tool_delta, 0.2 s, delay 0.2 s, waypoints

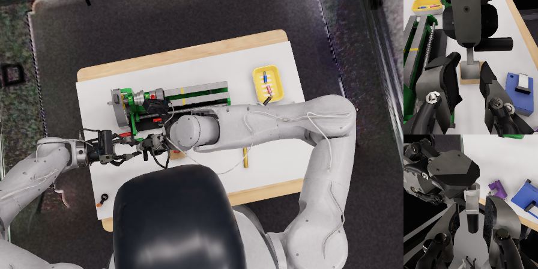R -162 1142 134, -65 75 -6, 75 66 11, 26. L -191 1168 131, 97 22 12, 12 3 -99, 19. Camera 1361, 0 99 15, 100 0 0

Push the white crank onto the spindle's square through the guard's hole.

R499500508500500500499 L500500500500500500481
